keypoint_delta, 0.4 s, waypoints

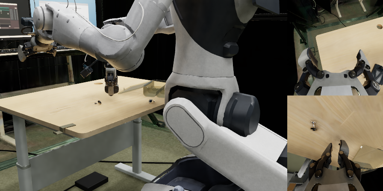R -136 284 1195, -3 100 1, -3 -1 100, 8. L -420 126 1154, -48 58 66, 80 -1 59, 126. Camera 316, 0 24 97, 100 0 0

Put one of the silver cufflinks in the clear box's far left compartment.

R474479452468497473487498532
